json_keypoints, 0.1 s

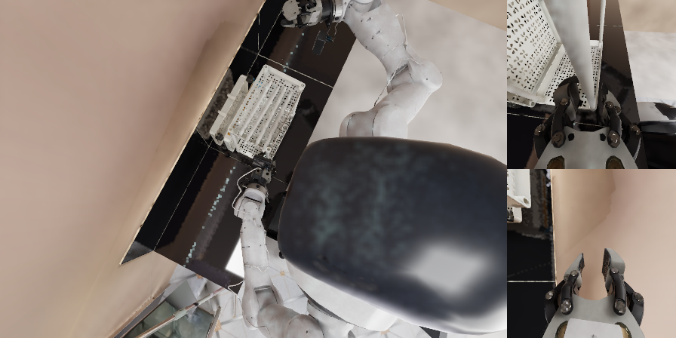R 308 -579 401, 85 52 1, 0 -1 100, 34. L 223 -206 96, -3 -95 -31, -100 2 2, 36. Camera 218 14 1062, 5 -15 -99, -95 -31 0
{"right": {"points": [205.9, -641.7, 399.9, 308.2, -578.8, 373.5, 308.1, -579.1, 427.6]}, "left": {"points": [226.0, -92.0, 133.6, 194.8, -205.3, 96.5, 250.9, -206.5, 95.4]}}

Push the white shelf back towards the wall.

{"right": {"points": [206.1, -641.8, 399.9, 308.5, -578.9, 373.3, 308.3, -579.2, 427.9]}, "left": {"points": [225.8, -92.4, 133.6, 187.4, -205.6, 96.5, 257.9, -207.0, 95.1]}}
